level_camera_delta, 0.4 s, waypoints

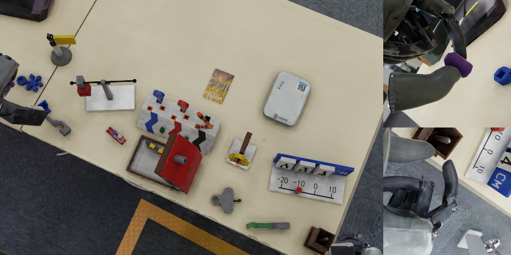R 309 1119 67, -63 65 43, 42 -18 89, 13, tips -38 153 33, -10 163 83, -19 121 31, -40 123 35, -59 115 34. L -431 1149 444, -30 94 13, -35 2 -94, 15, tips 45 -121 82, 40 -144 117, 16 -111 61, -1 -116 67, -23 -112 66. Camera 1228, 0 96 28, 100 0 0

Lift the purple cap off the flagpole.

R500500500500500500502t501500500i500499500 L486521486499494501485t500500500
